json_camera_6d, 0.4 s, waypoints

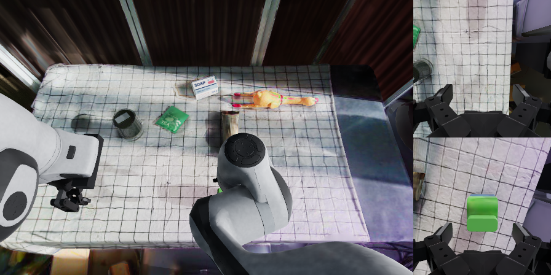R 70 157 709, 2 42 91, 23 88 -41, 85. L -261 95 548, 2 39 92, -2 92 -39, 85. Camera 858, -2 -42 -91
{"right": {"position": [0.070, 0.157, 0.709], "rotation": [0.973, -0.218, 0.079, 0.231, 0.882, -0.411], "gripper": 0.085}, "left": {"position": [-0.261, 0.095, 0.548], "rotation": [0.999, 0.014, -0.030, -0.025, 0.920, -0.390], "gripper": 0.085}}

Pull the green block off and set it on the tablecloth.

{"right": {"position": [0.072, 0.193, 0.787], "rotation": [0.975, -0.211, 0.076, 0.223, 0.882, -0.415], "gripper": 0.085}, "left": {"position": [-0.261, 0.095, 0.548], "rotation": [0.999, 0.014, -0.030, -0.025, 0.920, -0.390], "gripper": 0.085}}
